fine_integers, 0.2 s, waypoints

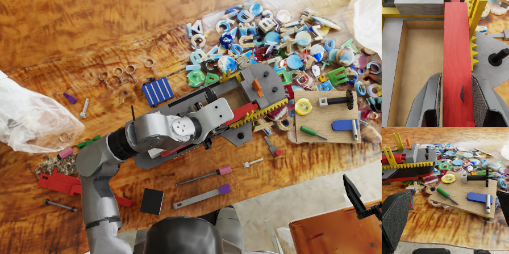R 194 -352 165, 89 37 -25, 37 -93 -3, 82. L 309 -70 90, 34 -62 -71, -88 -47 -1, 23. Camera 117 -2 846, 23 1 -97, 4 -100 0
19359,-35173,16506,-22628,-4105,-17366,8220,30912,-7012,9027,22163,-13419,9296,2339

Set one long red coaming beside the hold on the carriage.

19358,-35162,16490,-22628,-4104,-17358,8220,31180,-7386,8899,22257,-13372,9254,0
